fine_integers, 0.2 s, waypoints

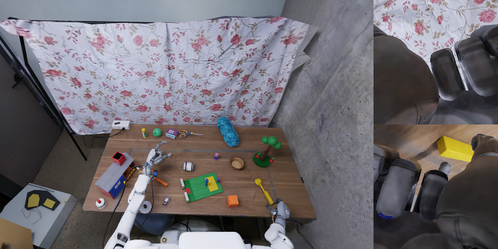R 341 -465 40, 48 14 -87, -28 96 0, 42, tips -60 -143 231, -59 -195 231, -26 -142 131, -7 -150 124, 12 -154 121. L 619 178 224, 34 -94 -1, 93 34 -17, 95, tips -65 113 226, -70 226 224, -20 146 129, -1 149 124, 18 153 119. Camera -65 66 1251, 66 -1 -75, 0 -100 0
34141,-46515,3961,-3763,25922,984,4152,-5984,-14302,23083,-5873,-19487,23110,-2559,-14245,13090,-691,-15037,12369,1219,-15444,12074,61863,17756,22355,8504,14594,-10696,9500,-6549,11260,22635,-6960,22618,22360,-2040,14567,12923,-107,14891,12364,1801,15336,11855

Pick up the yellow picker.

36094,-48223,2940,-3760,25887,935,4143,-5984,-14302,23083,-5875,-19490,23111,-2559,-14245,13091,-691,-15037,12369,1219,-15444,12074,61863,17756,22355,8504,14594,-10696,9500,-6549,11259,22635,-6960,22618,22360,-2040,14567,12923,-107,14891,12363,1801,15336,11855
